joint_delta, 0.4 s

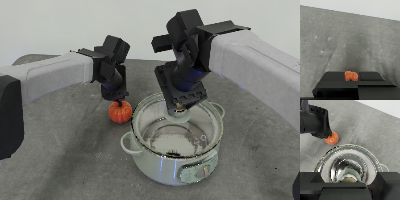R joints 27 110 104 -52 1 1, 400 -94 181, 47 23 -85, 44 -90 0, 42. L joints -24 137 117 -34 -14 -26, 539 87 71, 64 -2 -77, 9 -99 9, 4. Camera -33 -61 601, 74 6 -67, 8 -100 0

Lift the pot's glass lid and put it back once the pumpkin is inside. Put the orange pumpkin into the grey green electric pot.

R499514569458503497458 L499499582415502498496
